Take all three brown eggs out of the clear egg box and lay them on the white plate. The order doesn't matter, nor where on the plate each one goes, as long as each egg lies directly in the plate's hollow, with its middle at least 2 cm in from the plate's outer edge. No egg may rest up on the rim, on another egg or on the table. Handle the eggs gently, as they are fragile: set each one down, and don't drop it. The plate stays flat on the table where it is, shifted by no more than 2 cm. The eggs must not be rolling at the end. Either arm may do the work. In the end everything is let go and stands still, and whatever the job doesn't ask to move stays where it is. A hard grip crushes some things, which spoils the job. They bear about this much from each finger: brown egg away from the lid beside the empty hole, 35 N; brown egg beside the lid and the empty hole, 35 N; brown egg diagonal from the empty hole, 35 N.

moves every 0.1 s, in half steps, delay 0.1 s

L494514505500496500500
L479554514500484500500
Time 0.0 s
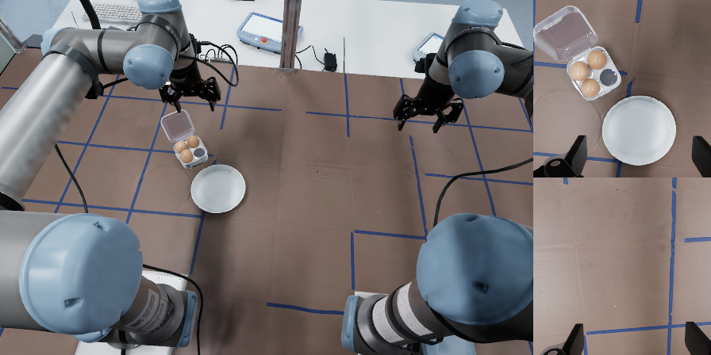C563 R605665368504599488599494485088 L457664386504600501600496500088

L458608526498468502500
L433668530498452504500
L412714528496436504500
L399740513497428506500
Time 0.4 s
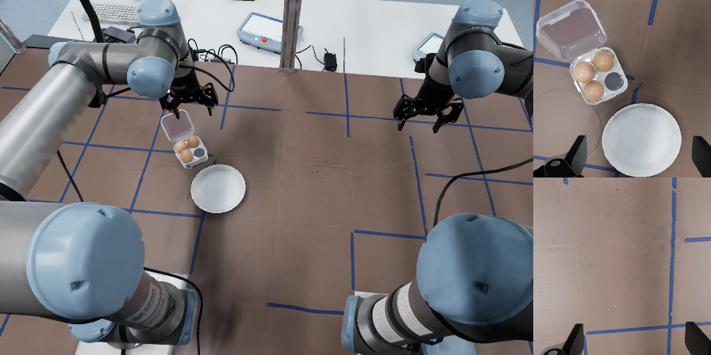C563 R605665368504599488599494485088 L453675388504600501599496512088

L420690505496442504500
L421682489498444504500
L430660480498450504500
L442630479498458502500
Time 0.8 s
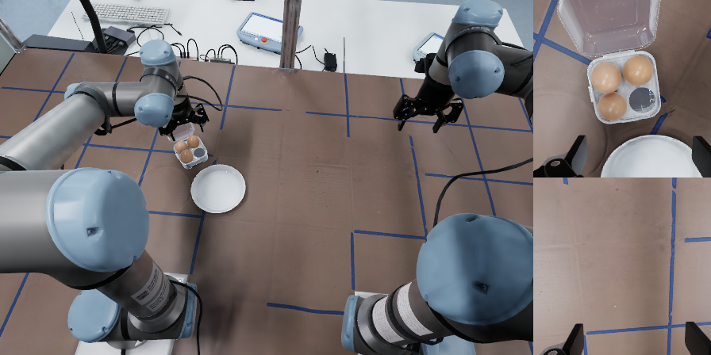C563 R605665368504599488599494485088 L442700389501600500593499537088

L458592482498470502500
L475556488500482502500
L487530493500490500500
L494514497
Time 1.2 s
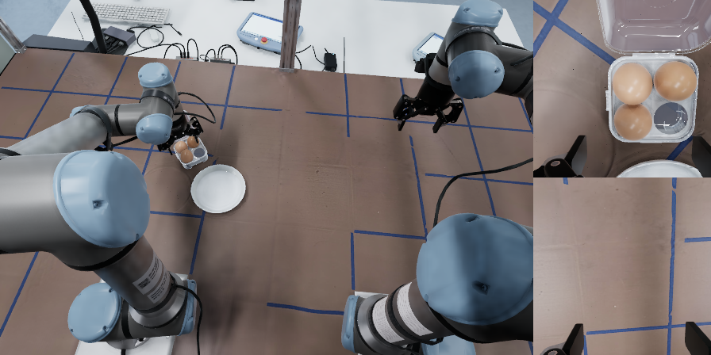C563 R605665368504599488599494485088 L437713387500600500587500550088

L496506498
L498504500
hold
hold
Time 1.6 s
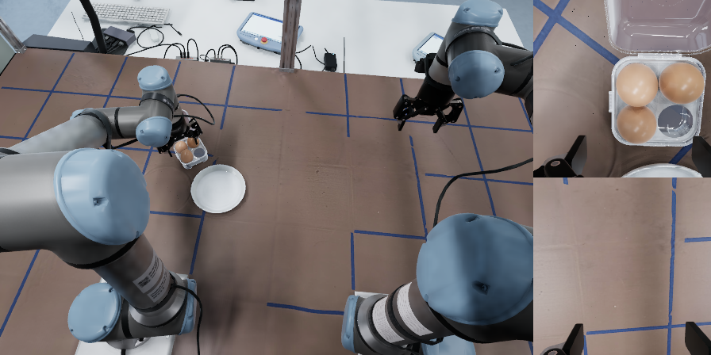C563 R605665368504599488599494485088 L436714387501600500586500551088

hold
L500506500500500500469
L500512500500500500469
L500518500500500502469
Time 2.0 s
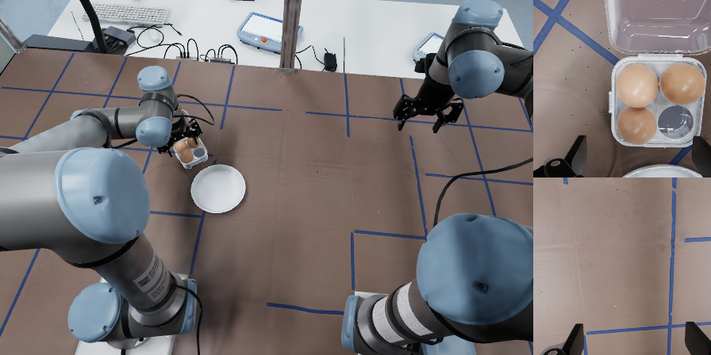C563 R605665368504599488599494485088 L436715387501600500586499551088

L502520498
L502520498500500502481
L502520498
L502518498
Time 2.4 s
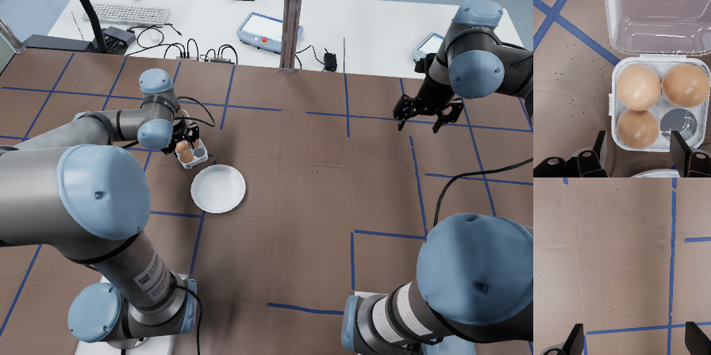C563 R605665368504599488599494485088 L436717387500600500586500552057

L502516500
L502514500
L502514500
L502512500
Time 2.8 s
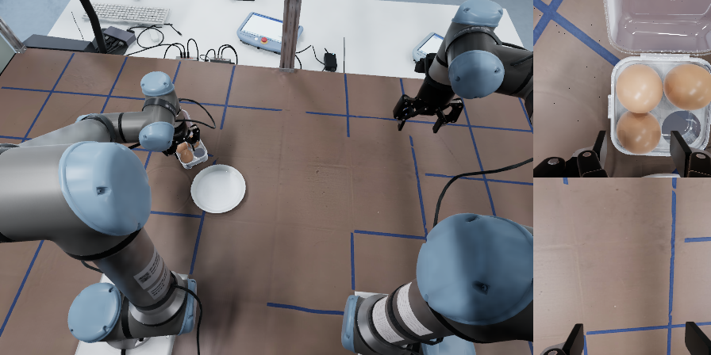C563 R605665368504599488599494485088 L436719387500600500586500552057

L502512500
L502510500
L502508498
L502508498
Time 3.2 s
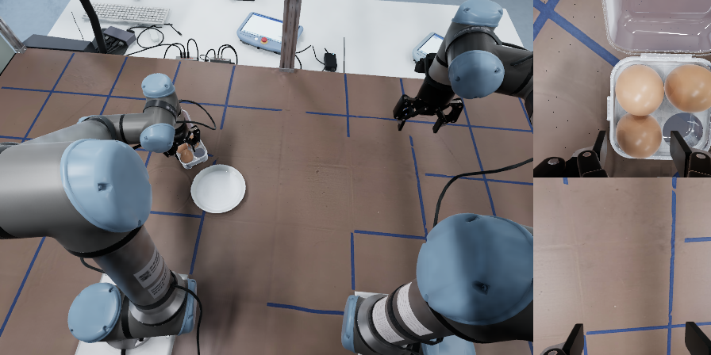C563 R605665368504599488599494485088 L436720387500600500586500552057

L502508498
L502508500
L502508500
L502508500
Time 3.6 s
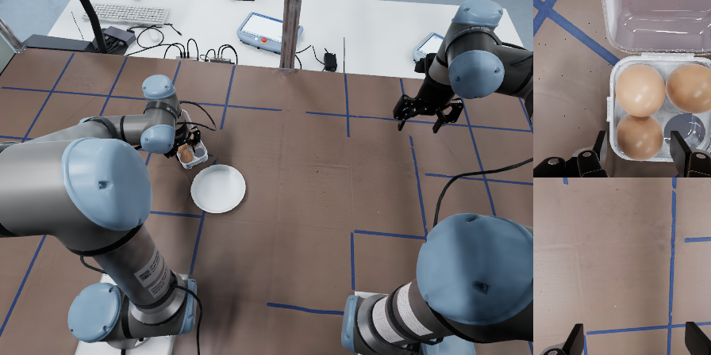C563 R605665368504599488599494485088 L436721387500600500586500552057

L502508500
L502508500
L502508500
L502506498
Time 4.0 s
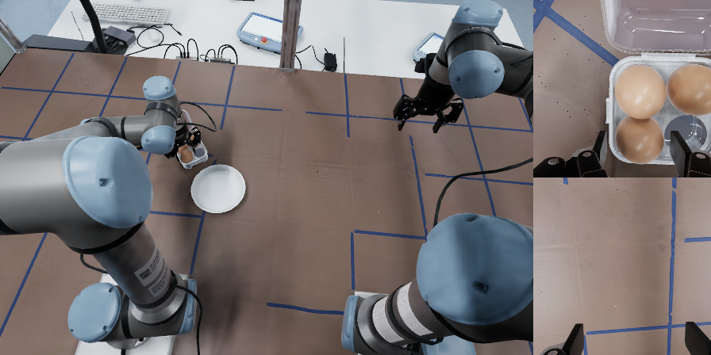C563 R605665368504599488599494485088 L436722387500600500586500552057

L502504498
hold
hold
hold
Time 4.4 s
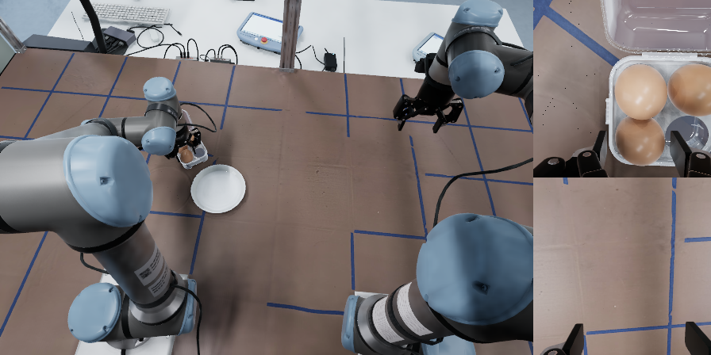C563 R605665368504599488599494485088 L436723387500600500586500552057

L502500500500502500470
L502500500500500500470
L500500500500500500470
hold
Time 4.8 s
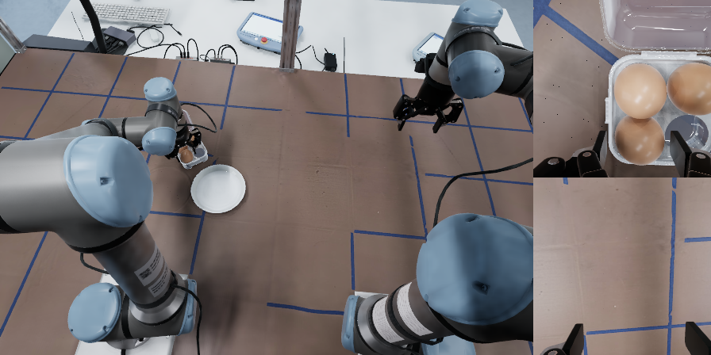C563 R605665368504599488599494485088 L436723387500600500586500551051

L500500500500500500482
L500500500500500500484
L500500500500500500484
L500500500500500500484
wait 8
L500450500
L500402500
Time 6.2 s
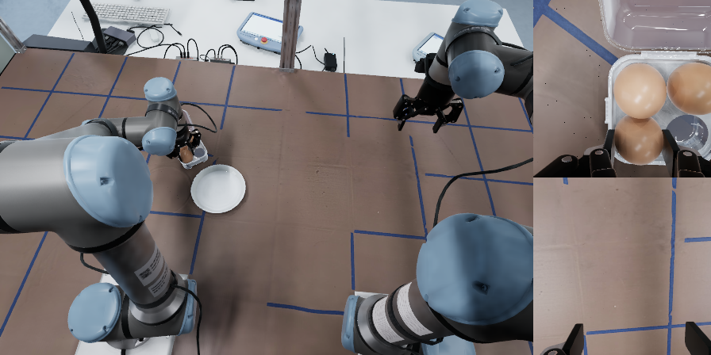C563 R605665368504599488599494485088 L436723387500600500586500551042

L521360484491490491490
L541336466484478481490
L539368466484478483490
L532408473489482487490
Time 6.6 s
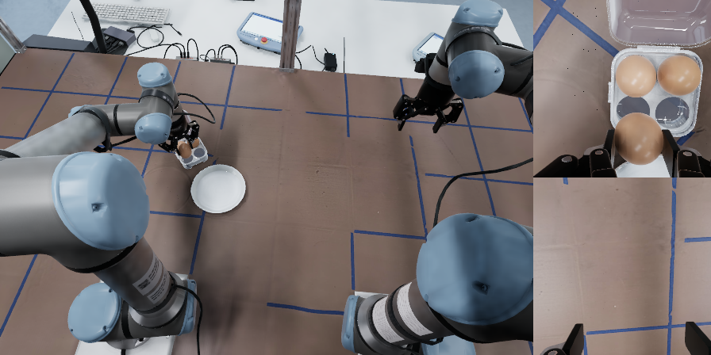C563 R605665368504599488599494485088 L438710385503600497584499554042

L517444484493490493490
L507470493498494496490
L504484498
L500490500
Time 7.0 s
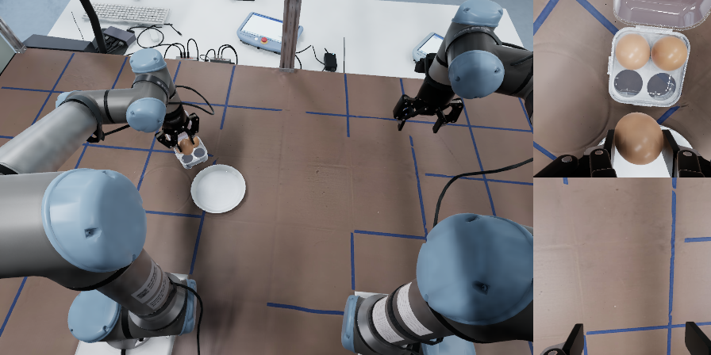C563 R605665368504599488599494485088 L441701382507599493581498559042

L500494500
hold
hold
hold
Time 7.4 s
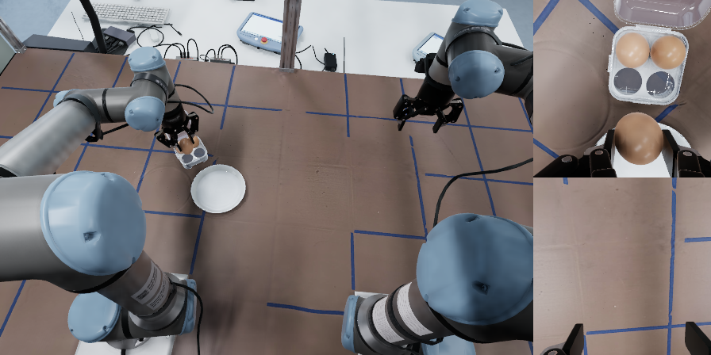C563 R605665368504599488599494485088 L441700382508599493580498559042

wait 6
L511516489493494493490
L543546462482478478490
L584578426466454461490
L617596397451434446490
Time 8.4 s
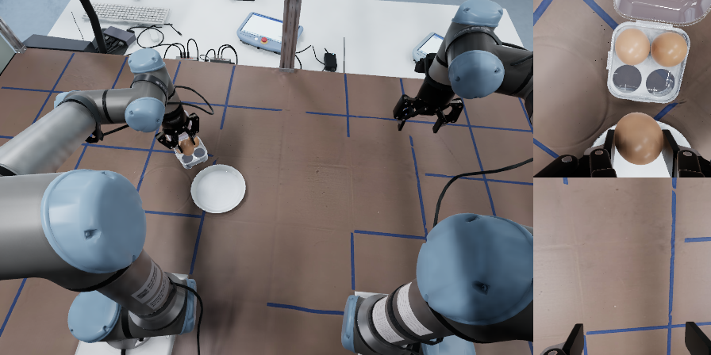C563 R605665368504599488599494485088 L443702381511599491579496562042

L632594387442424441490
L618572403445432449490
L584546432458450464490
L552524459474468478490
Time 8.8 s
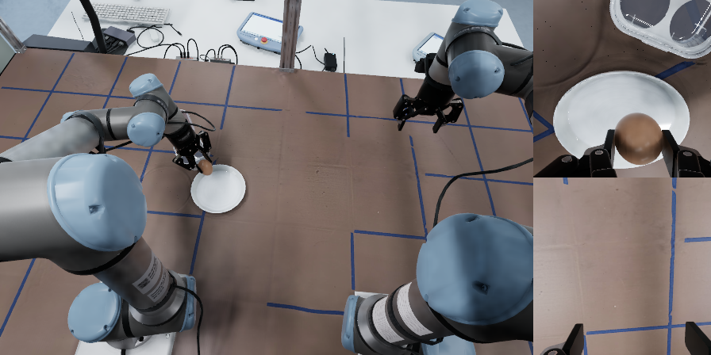C563 R605665368504599488599494485088 L457714369537590478558496582042

L526512478485482487490
L513504489493492495490
L506502495496496496490
hold
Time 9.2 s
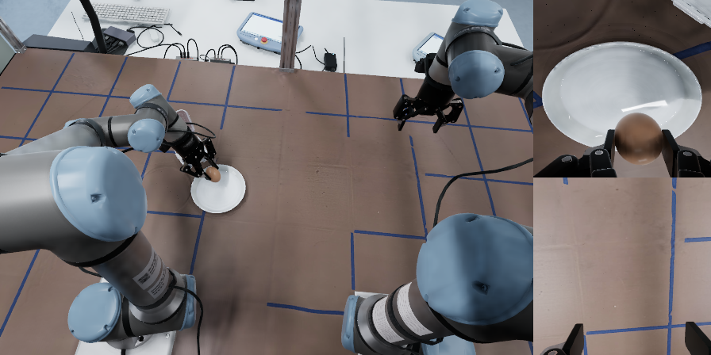C563 R605665368504599488599494485088 L462716365545585475549500587042

hold
hold
hold
hold
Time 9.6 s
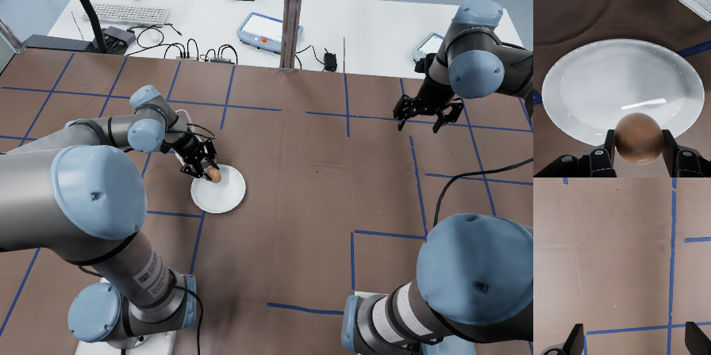C563 R605665368504599488599494485088 L462716364546585474548500588042

hold
L500506500
L500512500
L500518500
L500522498
L502522496
L502522496
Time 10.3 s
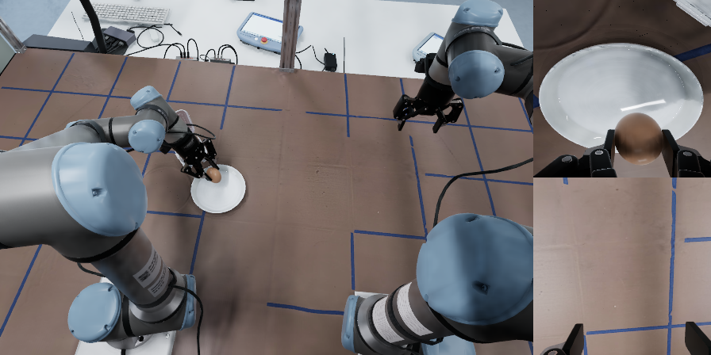C563 R605665368504599488599494485088 L462717365546585474548500588042

L502520496
L502518496
L502516496
L502514496
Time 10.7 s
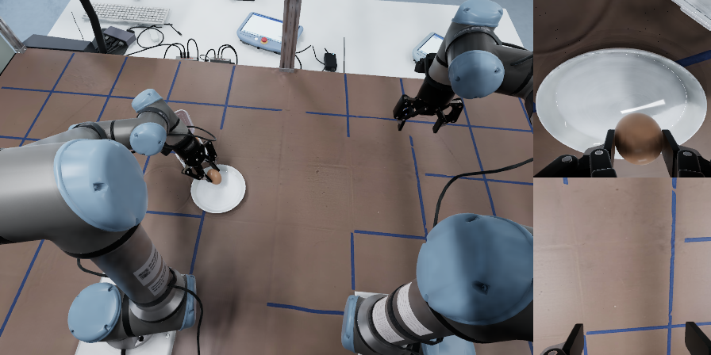C563 R605665368504599488599494485088 L462720365546585474548500588042

L502514496
L502512498
L502512498
L502512498
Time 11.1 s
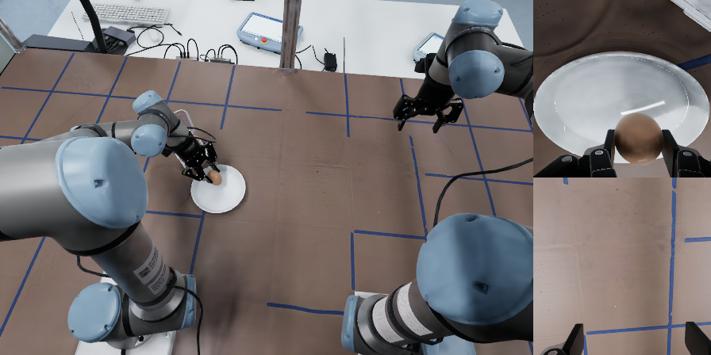C563 R605665368504599488599494485088 L462721365546585474548500588042

L502510496
L502510496
L502510496
L502510496
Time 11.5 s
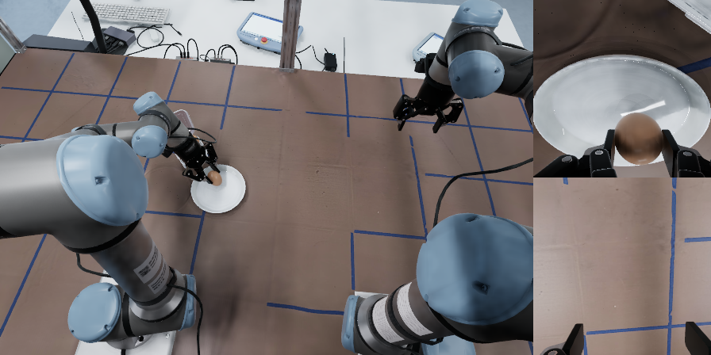C563 R605665368504599488599494485088 L462722365546585474548500588042

L502510496
L502510496
L502510498
L502510498
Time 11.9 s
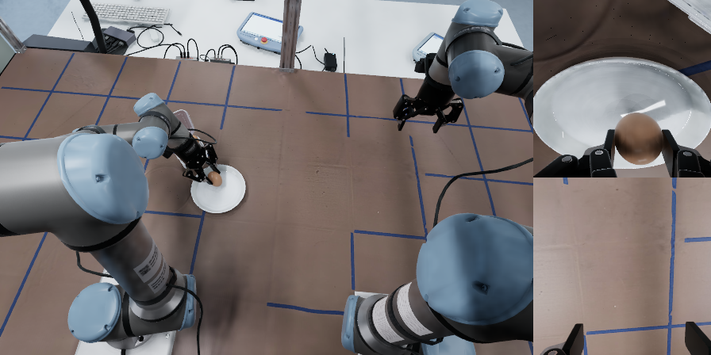C563 R605665368504599488599494485088 L462723365546585474548500588042

L502508498
L502506496
L502504496
L502502496
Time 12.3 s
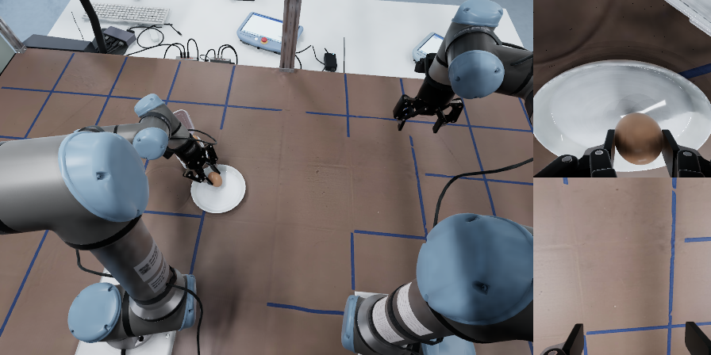C563 R605665368504599488599494485088 L462724365546585474548500588042

hold
L502500498500500500515
L502500498500500500515
L500500500500500500515
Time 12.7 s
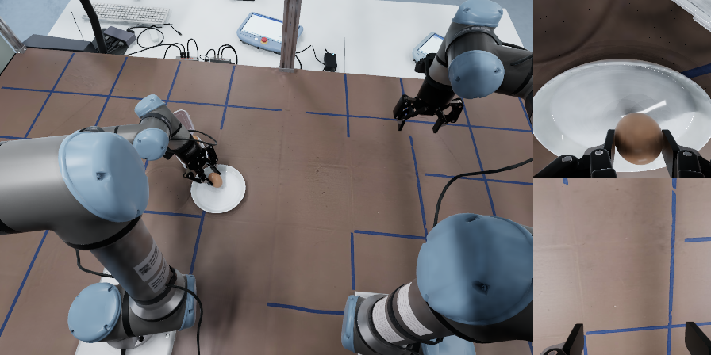C563 R605665368504599488599494485088 L462724364546585474549500587042

L500500500500500500515
L500498502502500500512
hold
hold
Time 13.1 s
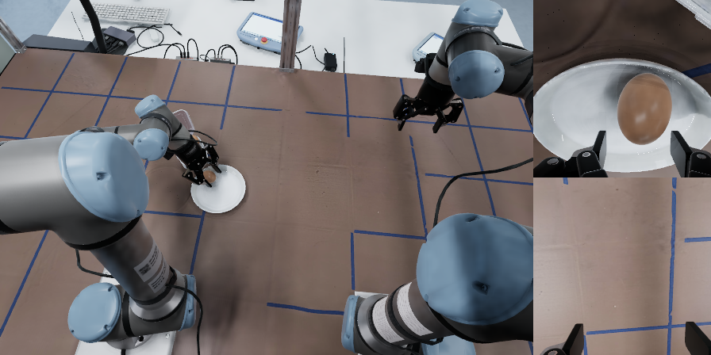C563 R605665368504599488599494485088 L462724364546585474549500587057

hold
hold
hold
hold
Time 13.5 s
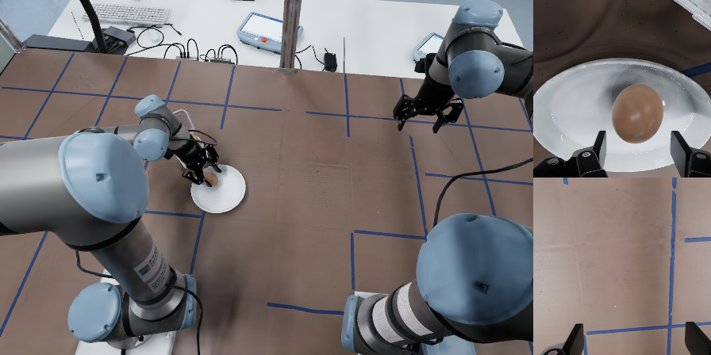C563 R605665368504599488599494485088 L462724364546585475549499587057

hold
L498452500501490512500
L498404500504478524500
L480366518507468535500
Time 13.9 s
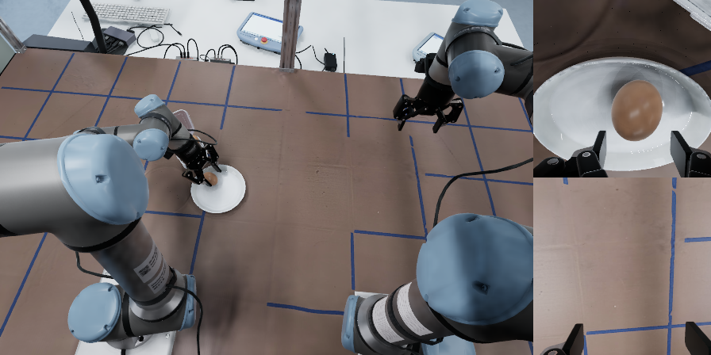C563 R605665368504599488599494485088 L462723364546586476548500588057

L461342540510460541500
L463374538509468533500
L471412529506478524500
L482450518503488514500
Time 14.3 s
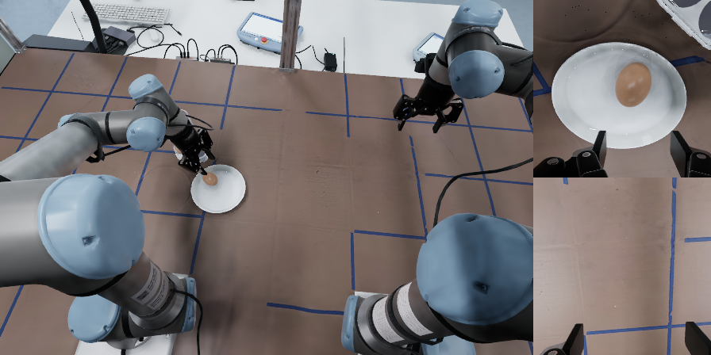C563 R605665368504599488599494485088 L459707368535592484535503594057

L491474509501494508500
L494488505
L498494502
hold
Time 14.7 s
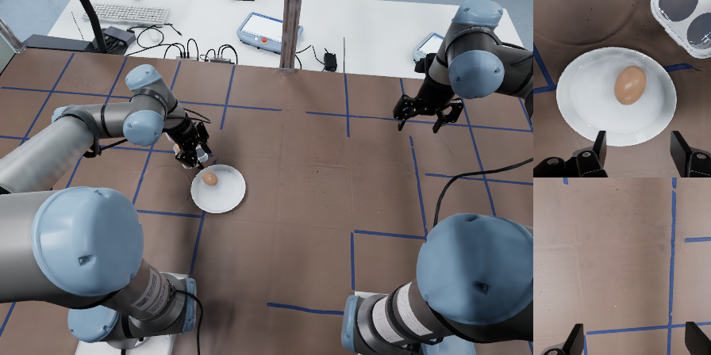C563 R605665368504599488599494485088 L457702369531594486531504595057

hold
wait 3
L485510515502496504500
L447532557504482520500
L395556608508466539500
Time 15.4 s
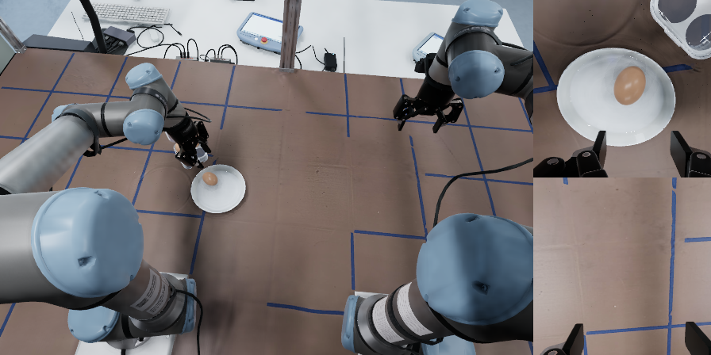C563 R605665368504599488599494485088 L457702370530594487530504595057

L350574654513448555500
L327580673516440561500
L360562637515452549500
L386548609514460539500
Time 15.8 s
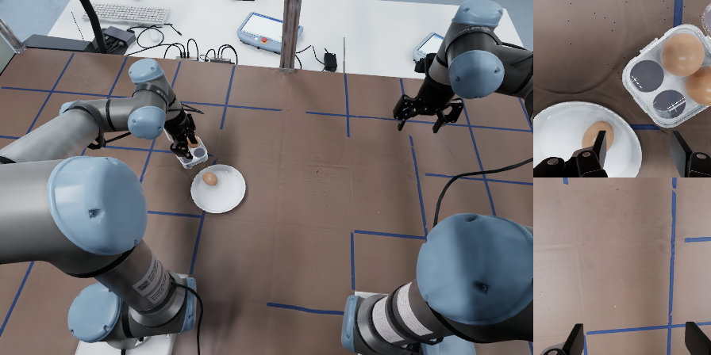C563 R605665368504599488599494485088 L442710385513599494513504599057

L426530567508474523500
L456518540505484514500
L476510522503492508500
L487504511
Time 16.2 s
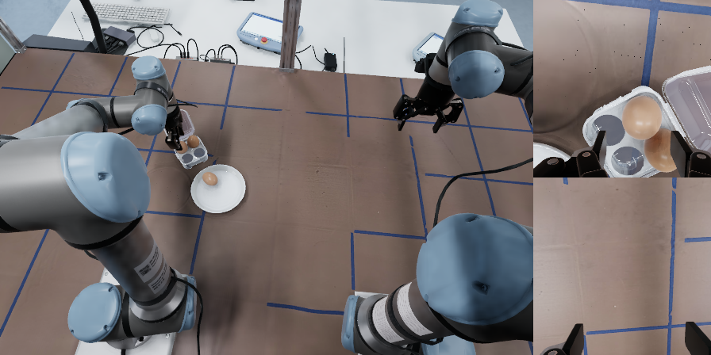C563 R605665368504599488599494485088 L432714395501600500500500600057

L492502505
L496502502
hold
hold
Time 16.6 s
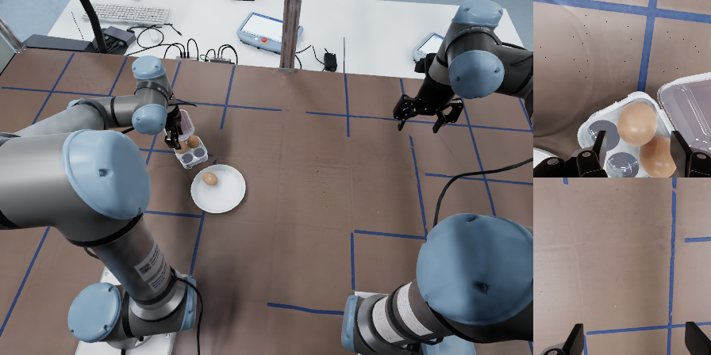C563 R605665368504599488599494485088 L431714396500600500499500600057

L498508500
L500512500
L500518500
L500522498
L502522498
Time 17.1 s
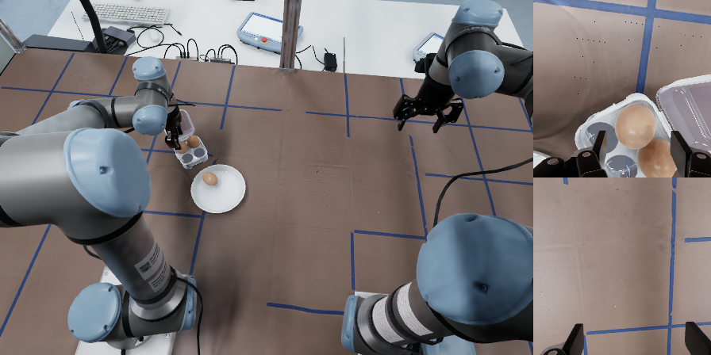C563 R605665368504599488599494485088 L430715397500600500498500600057

L502522498
L502520498
L502518498
L502516498
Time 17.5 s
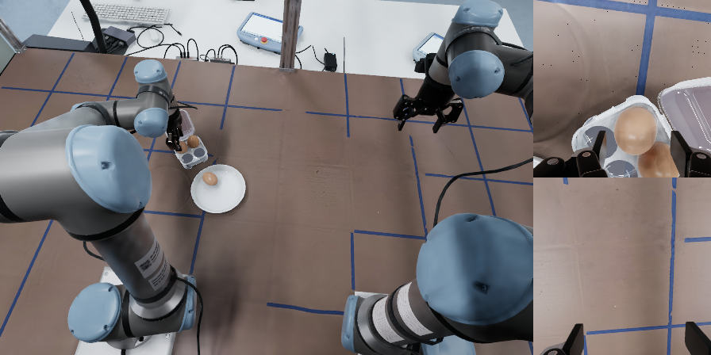C563 R605665368504599488599494485088 L430718397500600500498500600057

L502514498
L502514498
L502512498
L502512498
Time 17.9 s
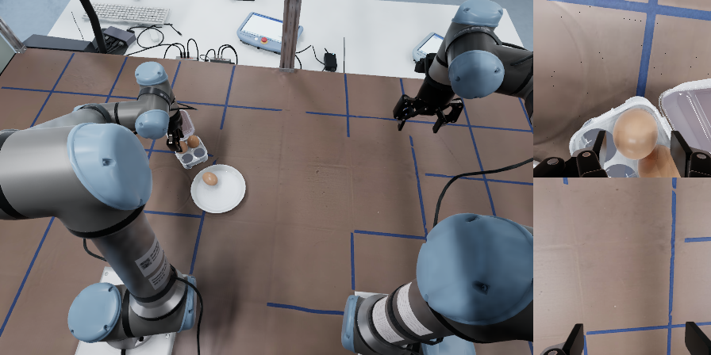C563 R605665368504599488599494485088 L430720397500600500498500600057

L502510498
L502510498
L502510498
L502510498
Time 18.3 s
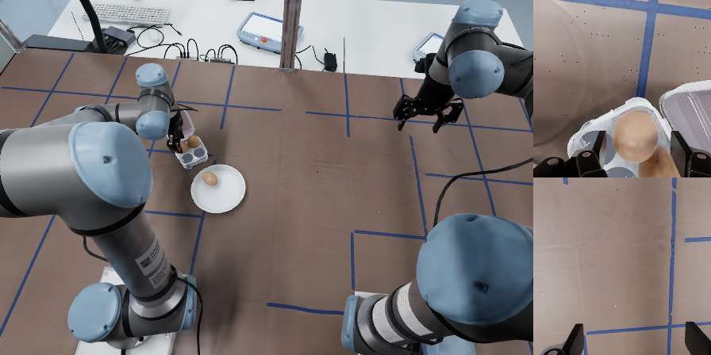C563 R605665368504599488599494485088 L430721397500600500498500600057

L502510498
L502510498
L502510498
L502510498
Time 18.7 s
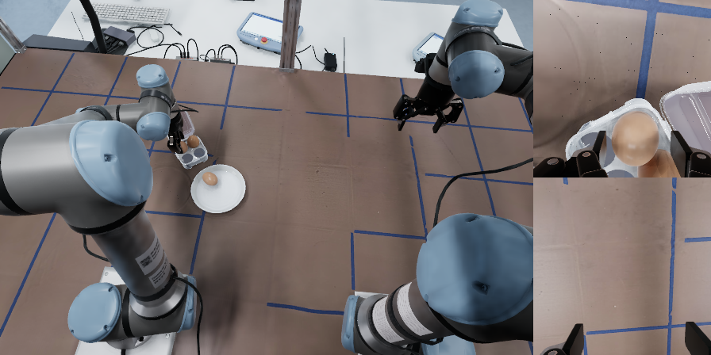C563 R605665368504599488599494485088 L430722397500600500498500600057

L502508498
L502506498
L502504496
L502504496
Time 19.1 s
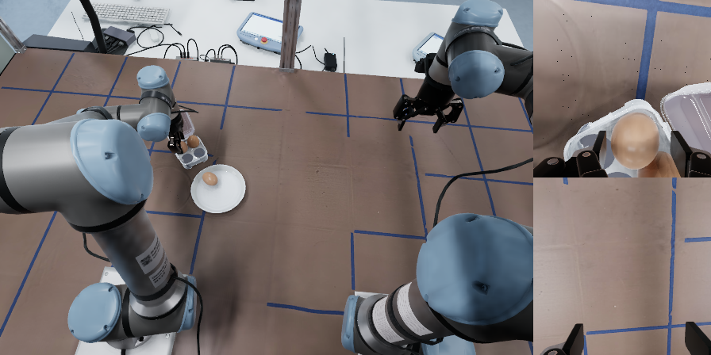C563 R605665368504599488599494485088 L430723397500600500498500600057

L502502496
L502502498500500498469
L502500500500500500469
L502500500500500500469
